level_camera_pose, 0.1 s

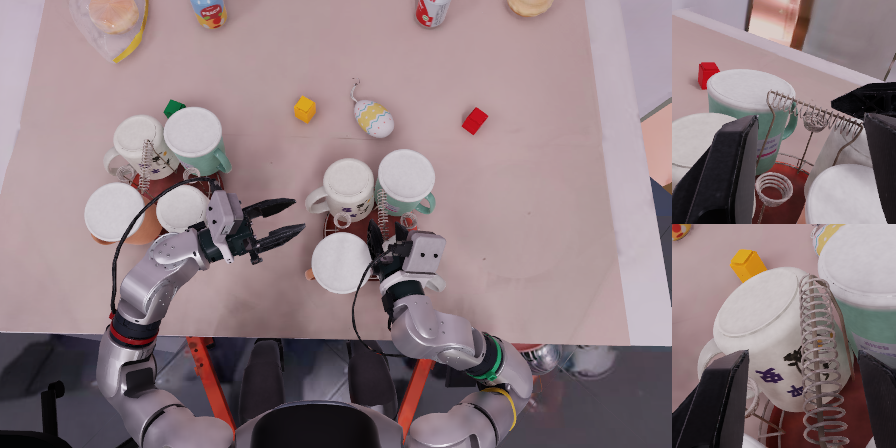R 93 677 175, -17 36 92, 92 38 2, 41. L -47 626 178, 93 3 37, 36 -23 -90, 39. Camera 853, 2 97 26, 100 -2 0
R523669294483536592592538502041 L488656295593503537536477410039

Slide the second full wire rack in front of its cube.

R523672298484536592593537501042 L488656295593503537536477410040
